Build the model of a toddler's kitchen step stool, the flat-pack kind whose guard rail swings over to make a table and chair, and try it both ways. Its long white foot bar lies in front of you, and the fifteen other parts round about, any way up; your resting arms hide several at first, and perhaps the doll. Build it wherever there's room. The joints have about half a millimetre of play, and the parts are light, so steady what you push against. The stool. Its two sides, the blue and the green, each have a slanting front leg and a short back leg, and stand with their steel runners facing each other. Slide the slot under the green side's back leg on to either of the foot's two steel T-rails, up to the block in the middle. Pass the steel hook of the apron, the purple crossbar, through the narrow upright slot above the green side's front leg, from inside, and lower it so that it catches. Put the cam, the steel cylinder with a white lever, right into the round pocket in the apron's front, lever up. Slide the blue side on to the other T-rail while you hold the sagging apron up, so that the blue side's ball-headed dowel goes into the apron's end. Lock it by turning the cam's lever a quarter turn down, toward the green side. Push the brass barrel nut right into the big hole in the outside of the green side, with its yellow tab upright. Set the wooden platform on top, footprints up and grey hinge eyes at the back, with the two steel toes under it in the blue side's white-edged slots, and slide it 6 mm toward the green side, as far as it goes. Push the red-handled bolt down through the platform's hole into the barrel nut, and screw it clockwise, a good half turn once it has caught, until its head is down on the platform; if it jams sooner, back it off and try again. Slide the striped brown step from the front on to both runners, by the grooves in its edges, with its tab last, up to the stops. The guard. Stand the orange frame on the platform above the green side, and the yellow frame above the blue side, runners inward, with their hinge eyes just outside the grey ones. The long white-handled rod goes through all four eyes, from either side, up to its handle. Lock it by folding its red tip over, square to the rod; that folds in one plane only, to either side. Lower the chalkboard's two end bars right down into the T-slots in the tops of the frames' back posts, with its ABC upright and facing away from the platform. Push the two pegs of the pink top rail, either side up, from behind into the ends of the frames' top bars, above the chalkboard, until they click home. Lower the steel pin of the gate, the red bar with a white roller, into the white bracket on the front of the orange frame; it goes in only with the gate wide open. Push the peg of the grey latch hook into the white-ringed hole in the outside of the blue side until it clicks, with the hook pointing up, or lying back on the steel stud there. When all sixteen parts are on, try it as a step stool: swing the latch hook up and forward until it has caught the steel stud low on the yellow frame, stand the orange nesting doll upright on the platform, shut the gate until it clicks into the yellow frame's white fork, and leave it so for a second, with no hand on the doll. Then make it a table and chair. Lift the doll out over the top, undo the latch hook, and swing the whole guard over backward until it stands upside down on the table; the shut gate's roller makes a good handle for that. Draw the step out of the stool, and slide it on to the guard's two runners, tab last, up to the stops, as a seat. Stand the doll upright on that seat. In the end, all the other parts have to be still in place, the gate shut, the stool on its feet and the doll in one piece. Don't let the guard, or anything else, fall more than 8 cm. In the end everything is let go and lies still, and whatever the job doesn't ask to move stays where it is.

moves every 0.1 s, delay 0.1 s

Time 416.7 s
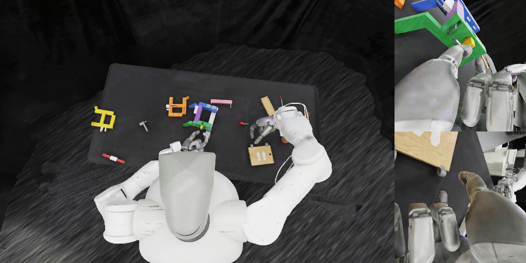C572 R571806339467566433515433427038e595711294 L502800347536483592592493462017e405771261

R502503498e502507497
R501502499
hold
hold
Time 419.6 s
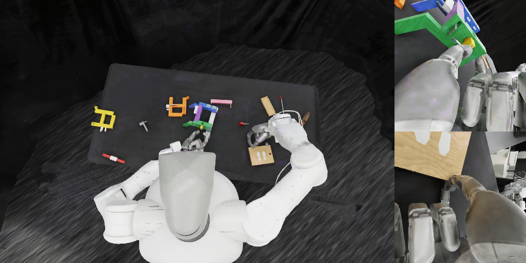C572 R568817334468565431516432428013e596719291 L502800347536483592592493462017e405771262

R500496500
R500492500
R500487501
R500486501
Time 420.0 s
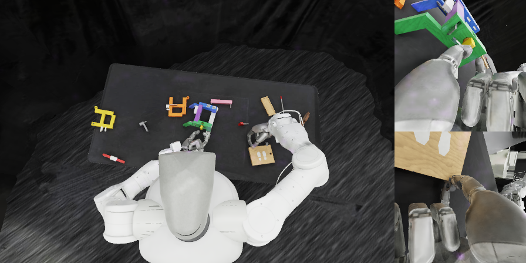C572 R568814334468565431516432428013e597718290 L502800347536483592592493462017e405771262

R500485501
R500490501
R500493501
R500492500
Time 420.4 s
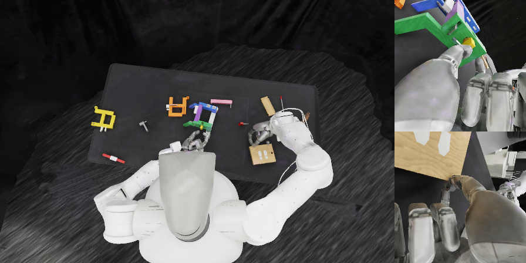C572 R568810334468565431516432428013e599715289 L502800347536483592592493462017e405771262

R500494500
R500497501
hold
hold
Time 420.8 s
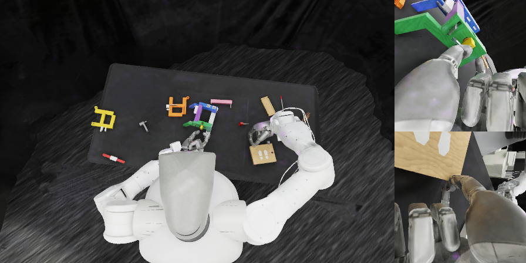C572 R568808334468565431515432428013e599714288 L502800347536483592592493462017e405771262

hold
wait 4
R498495501502500500490
R497489502504500501490
R498488504504500501490
